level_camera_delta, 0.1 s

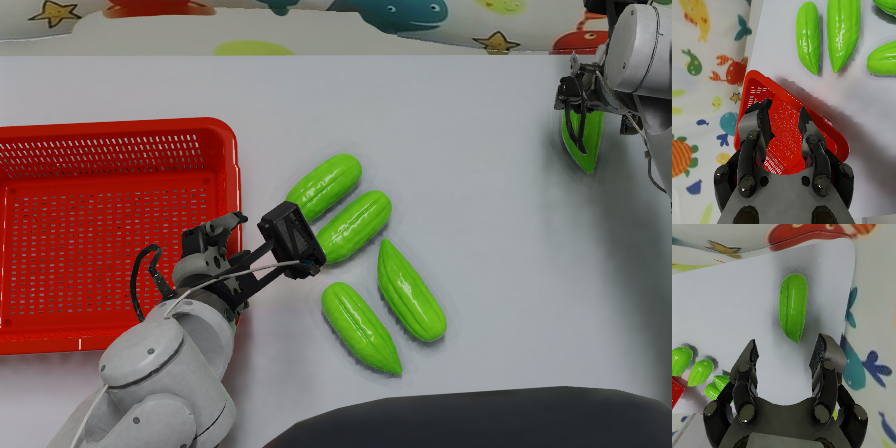R 300 923 364, 0 98 20, 99 3 -14, 74. L -112 868 189, 10 74 67, 44 57 -69, 33. Camera 1026, 0 97 23, 100 0 0

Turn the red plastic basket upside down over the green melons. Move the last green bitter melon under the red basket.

R511502507497503497501 L478500469510502508499
